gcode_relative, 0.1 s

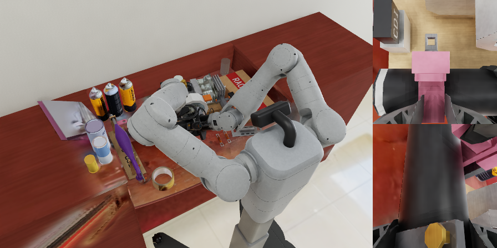R 449 104 92, 66 52 -55, 70 -14 70, 48. L 453 165 144, 29 -5 -96, -19 -98 0, 20. Camera -363 525 1178, 57 -31 -76, -48 -88 0

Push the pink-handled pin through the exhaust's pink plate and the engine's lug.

T1 G91 G1 X0.0 Y0.0 Z0.0 A0.0 B0.0 C0.0 S4.8
T2 G91 G1 X0.0 Y0.0 Z0.0 A0.0 B0.0 C0.0 S32.8
